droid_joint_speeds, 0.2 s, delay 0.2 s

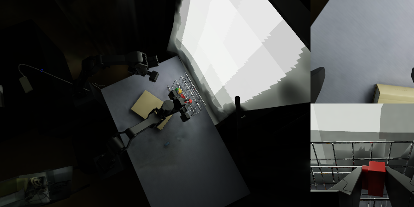R joints 15 119 77 28 12 3, 590 -132 158, 97 4 -25, 4 -100 0, 18. L joints -14 122 109 -69 -1 -54, 430 145 94, 12 -1 -99, 64 -77 8, 85. Camera 293 -323 1193, 11 24 -96, 91 -42 -1

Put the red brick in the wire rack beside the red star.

[-0.01, 0.06, 0.05, 0.00, -0.01, 0.00, 1.00, 0.00, 0.00, 0.00, 0.00, 0.00, 0.00, 0.00]
